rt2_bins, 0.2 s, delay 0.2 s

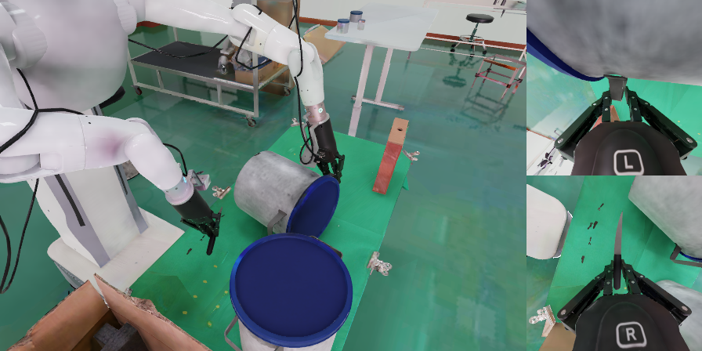R 357 10 114, 3 34 -94, 89 41 18, 17. L 578 390 147, 33 7 -94, -93 17 -31, 29. Camera 817 -427 841, -42 65 -64, 84 54 0

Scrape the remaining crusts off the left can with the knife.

0 126 154 152 144 105 174 255 128 128 128 128 128 128 255
